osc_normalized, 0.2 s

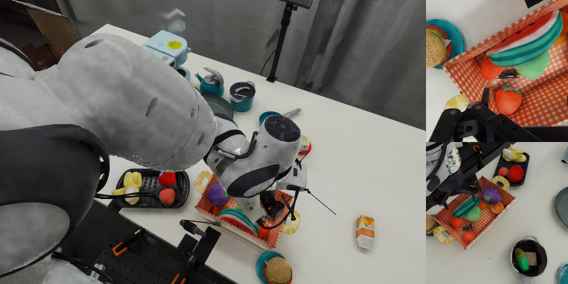R 412 -219 158, 0 1 -100, 48 87 1, 86. Camera 72 -255 871, 53 28 -80, 47 -89 0

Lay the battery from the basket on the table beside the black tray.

[0.000, -0.012, -0.036, -0.005, -0.002, 0.017, -0.95]
